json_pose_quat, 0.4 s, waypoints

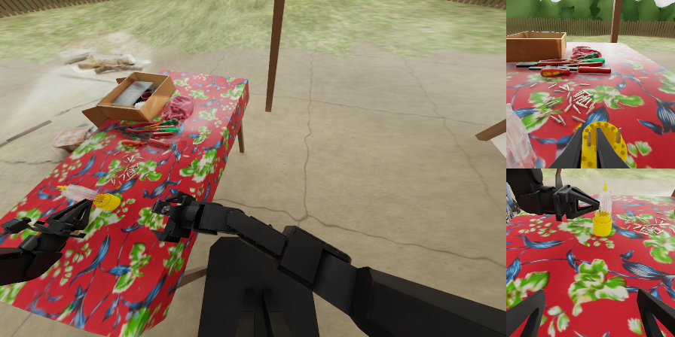R 309 294 92, 10 96 -27, 99 -11 0, 82. L 350 569 71, 97 -25 -4, -25 -97 0, 11. Base. Camera 217 26 521, 51 1 -86, 1 -100 0
{"right": {"position": [0.309, 0.294, 0.092], "rotation": [0.402, -0.592, -0.534, -0.451], "gripper": 0.082}, "left": {"position": [0.350, 0.569, 0.071], "rotation": [0.090, 0.715, -0.090, 0.687], "gripper": 0.011}, "base": [0.000, 0.000, 0.000]}

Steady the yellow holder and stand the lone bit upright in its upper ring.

{"right": {"position": [0.308, 0.294, 0.092], "rotation": [0.403, -0.591, -0.533, -0.451]}, "left": {"position": [0.339, 0.576, 0.094], "rotation": [0.082, 0.768, -0.102, 0.628], "gripper": 0.013}, "base": [0.000, 0.000, 0.001]}
